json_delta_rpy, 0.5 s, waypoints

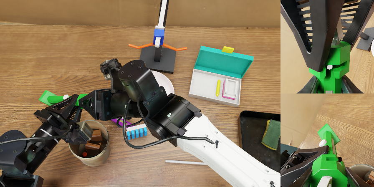R 267 118 293, 25 85 -47, 47 -53 -70, 36. L 275 150 276, 86 -51 -5, -29 -40 -87, 24. Camera -2 -2 867, 46 -1 -89, 1 -100 1

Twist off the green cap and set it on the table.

{"right": {"position": {"x": -5.0, "y": -17.9, "z": 8.2}, "rotation": {"roll": -0.1, "pitch": -0.5, "yaw": 0.5}, "grip": 0.00}, "left": {"position": {"x": -1.1, "y": -1.6, "z": -1.2}, "rotation": {"roll": -0.1, "pitch": 0.2, "yaw": -0.6}, "grip": 0.00}}
